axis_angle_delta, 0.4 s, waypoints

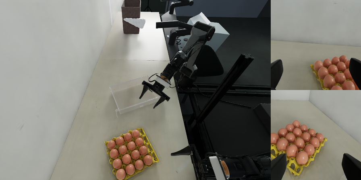R 284 6 212, 56 74 -36, 82 -53 20, 79. L 185 309 224, 99 8 -12, 9 -99 5, 98. Camera 330 399 736, 3 -66 -75, -100 -5 0

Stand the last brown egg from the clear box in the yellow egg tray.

right gripper: 8.0
left position: 0.0 0.0 0.0
